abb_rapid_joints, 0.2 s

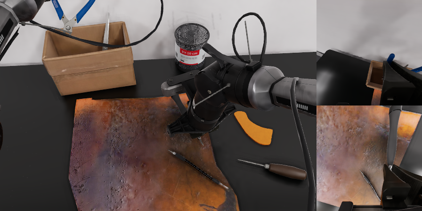R joints 35 120 -85 -3 44 17, 387 -56 29, 20 6 -98, 36 -93 1, 11. L joints -20 128 -132 35 61 -41, 584 230 260, 70 30 -64, 34 -94 -6, 11. Camera 40 30 575, 61 -1 -79, -4 -100 -2
T_ROB_R: MoveAbsJ [35.0,120.3,-84.9,-3.4,44.2,16.8], vmax, fine, tool0;
T_ROB_R: g_MoveTo 10.6;
T_ROB_L: MoveAbsJ [-20.0,127.8,-131.8,35.2,61.4,-41.2], vmax, fine, tool0;
T_ROB_L: g_MoveTo 10.6;

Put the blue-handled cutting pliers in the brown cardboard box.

T_ROB_R: MoveAbsJ [35.3,121.2,-83.4,-2.5,43.3,16.8], vmax, fine, tool0;
T_ROB_R: g_MoveTo 0.0;
T_ROB_L: MoveAbsJ [-20.0,128.1,-132.7,35.8,61.3,-40.3], vmax, fine, tool0;
T_ROB_L: g_MoveTo 0.0;
